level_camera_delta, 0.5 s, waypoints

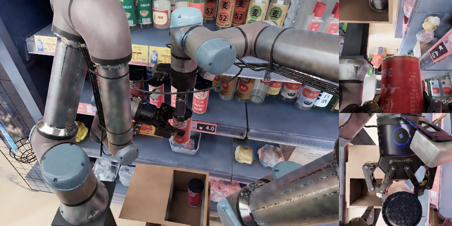R 43 501 557, 1 100 1, 16 -1 99, 88. L 50 573 557, 93 34 -12, 12 0 99, 66. Camera 373, 0 67 74, 100 0 0

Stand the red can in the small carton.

R502520501500500500500 L500500500500500500459
